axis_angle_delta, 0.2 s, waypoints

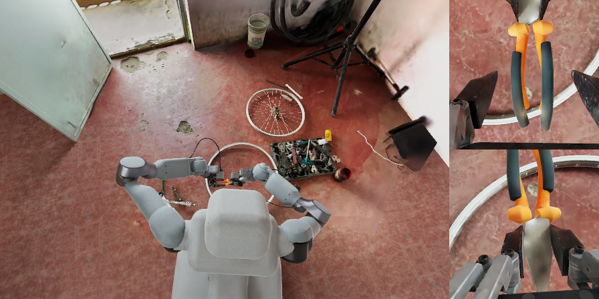R 358 12 143, -3 57 -82, 100 2 -2, 25. L 354 84 180, 0 -38 -93, -100 0 0, 71. Camera -21 31 1557, 40 2 -92, 6 -100 0

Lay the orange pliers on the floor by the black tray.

right position: 0.1 -0.1 0.0; rotation: 0.15 -0.05 -0.99 0.5; gripper: 0.0
left position: 0.0 0.0 0.0; gripper: 7.1
